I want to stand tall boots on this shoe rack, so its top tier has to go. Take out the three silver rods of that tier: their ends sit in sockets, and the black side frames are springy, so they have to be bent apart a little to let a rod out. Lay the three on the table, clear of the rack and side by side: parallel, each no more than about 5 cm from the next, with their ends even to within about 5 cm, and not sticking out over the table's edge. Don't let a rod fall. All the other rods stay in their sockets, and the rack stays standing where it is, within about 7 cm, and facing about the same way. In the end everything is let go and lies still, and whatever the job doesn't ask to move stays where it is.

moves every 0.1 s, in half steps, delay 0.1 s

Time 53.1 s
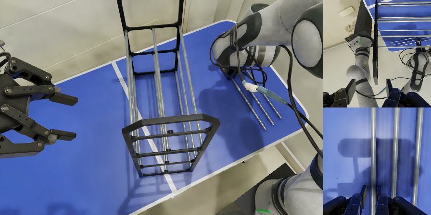C564 R570727391499600500592501540022e575572315 L466593290575565506492501600057e469556185

R503422497
R507396494
R506380490
R507360488
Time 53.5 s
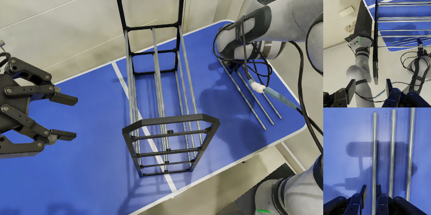C564 R570717392498600501591502541022e578568310 L466593290575565506492500600057e470556185

R506348485
R508346486498502495500
R509348488498502495500
R510366491498504495500
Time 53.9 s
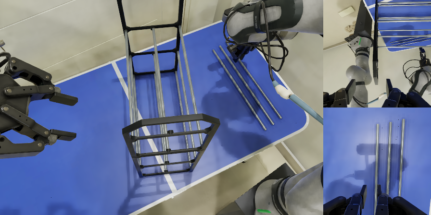C564 R570695392497600501591502542022e585561296 L466593290575565506492500600057e470556185

R510380495498504495500
R511404500497504492500
R512422502497504492500
R513452505497504490500
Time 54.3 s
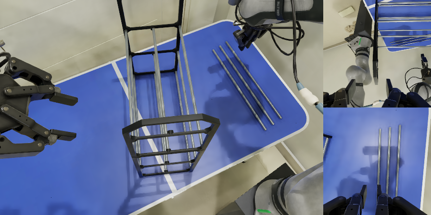C564 R569677390496600501591503542022e591557285 L466593290575565506492500600057e470556185

R512476507497504490500
R512492507497504490500
R512500507497504490500
R512500507497504492500
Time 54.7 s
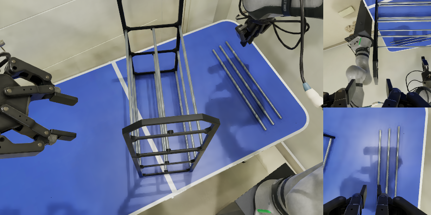C564 R569673390496600501591503542022e592557282 L466593290575565506492500600057e470556185

R512500507497506492500
R510500508497504492500
R507500509498502495500
R503502510
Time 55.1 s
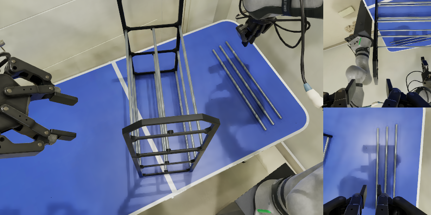C564 R571672390499600500591501541022e592557283 L466593290575566506492500600057e470556185

R502504507
R502504505
hold
hold
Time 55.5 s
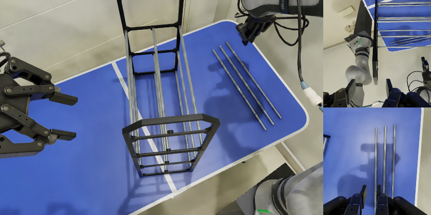C564 R571673391500600499591500540022e592557284 L466593290575566506492500600057e470556185

hold
hold
hold
hold
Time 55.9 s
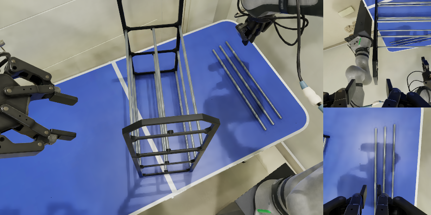C564 R571673391500600499591500540022e591557284 L466593290575566506492500600057e470556185

hold
hold
hold
hold
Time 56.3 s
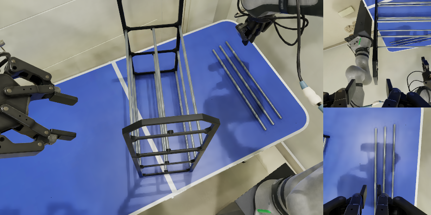C564 R571673391500600499591500540022e591557284 L466593290575566506492500600057e470556185

hold
hold
hold
hold
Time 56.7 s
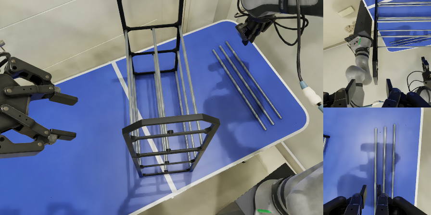C564 R571673391500600499591500540022e591557284 L466593290575566506492500600057e470556185

done
